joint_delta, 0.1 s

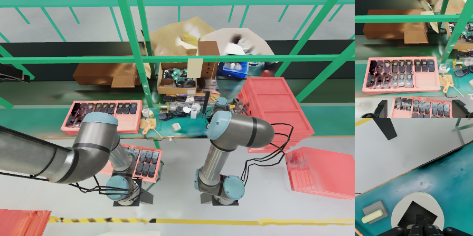R joints 75 -72 123 -141 -90 11, 497 -305 62, 0 0 -100, 43 90 0, 2. L joints -1 -85 -28 -156 60 -90, 270 525 785, 49 0 -87, -1 -100 -1, 88. Camera -101 -16 1126, 53 0 -85, -1 -100 -1

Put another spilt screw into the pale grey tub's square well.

R493499499502500488498
